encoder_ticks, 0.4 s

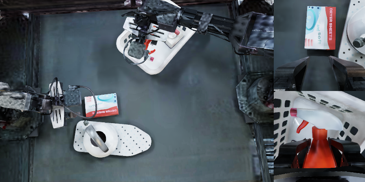R joints -28 28 -16 0 76 -93, 222 -35 94, 1 0 -100, 41 91 0, 35. L joints -5 -29 68 14 25 -24, 0 232 58, 6 -46 -88, -99 -11 -1, 39. Camera -170 14 927, 24 0 -97, -6 -100 -1
1735,2366,1869,2045,2918,993,35,1989,1714,2816,2209,2331,1778,39

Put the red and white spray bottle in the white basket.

1740,2384,1916,2049,2862,989,0,1989,1714,2816,2209,2331,1778,38
